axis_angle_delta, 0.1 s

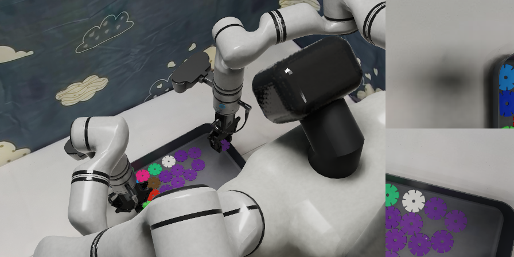R 295 -62 70, 0 0 -100, 26 -96 0, 29. L 284 176 30, 1 -14 -99, -2 -99 14, 3. Camera -178 343 1019, 47 -32 -82, -56 -83 0

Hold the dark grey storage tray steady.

right position: 0.8 -2.5 -0.2; rotation: 0.24 0.29 -0.93 0.4; gripper: 2.2
left position: 0.0 0.0 0.0; rotation: -0.97 -0.25 -0.08 0.1; gripper: 0.0
